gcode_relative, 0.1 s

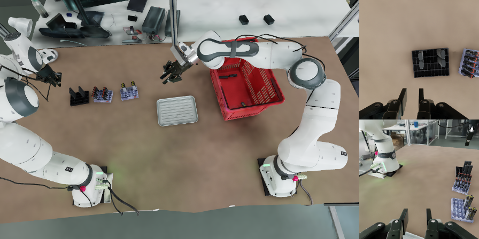R 465 83 272, -34 80 -50, 92 40 0, 33. L 515 715 203, -2 3 -100, 8 -100 -3, 22. Camera -175 15 1166, 41 -1 -91, -5 -100 -1

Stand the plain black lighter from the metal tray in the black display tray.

T1 G91 G1 X0.0 Y0.0 Z0.0 A0.0 B0.0 C0.0 S32.9
T2 G91 G1 X0.0 Y0.0 Z0.0 A0.0 B-0.2 C0.0 S21.7
